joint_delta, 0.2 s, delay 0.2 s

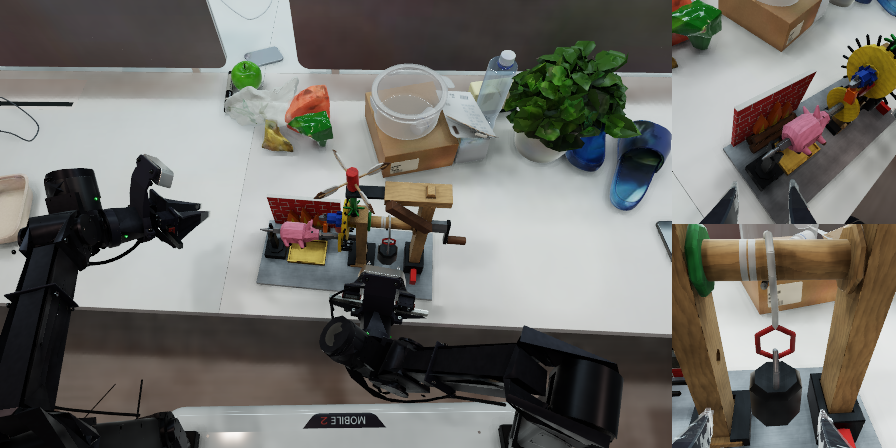R joints 66 99 39 18 73 40, 285 -74 114, 95 -20 -22, -21 -98 -1, 51. L joints 13 81 71 -46 54 35, 352 236 244, 49 -71 -51, -70 -66 26, 25. Camera -20 -14 863, 48 3 -88, -2 -100 -4

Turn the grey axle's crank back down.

R514494507449515543501 L500500500500500500501
